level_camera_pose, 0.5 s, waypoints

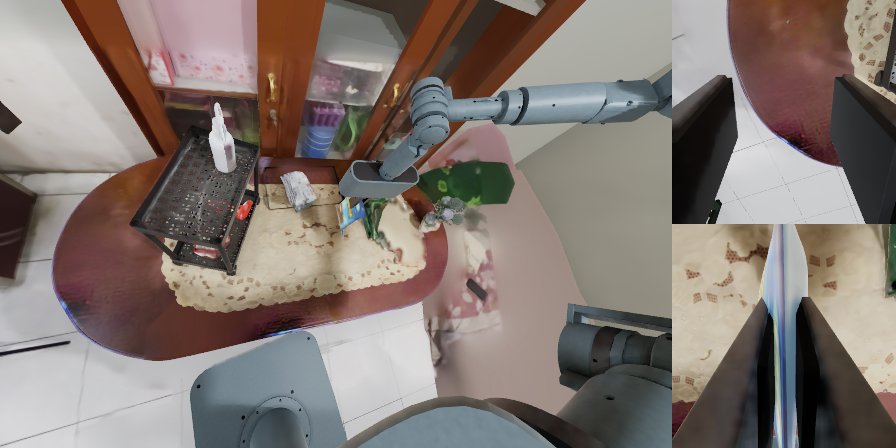R 210 507 322, -2 99 13, 99 0 16, 6. L -448 401 304, 0 100 0, 99 0 -14, 42. Base. Head -27 68. Camera 785, 27 86 43, 96 -29 0
R553627330498599513599500516006 L388600326500600500599500486042 B500500500 E500500

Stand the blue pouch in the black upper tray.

R519597322495599513593500537000
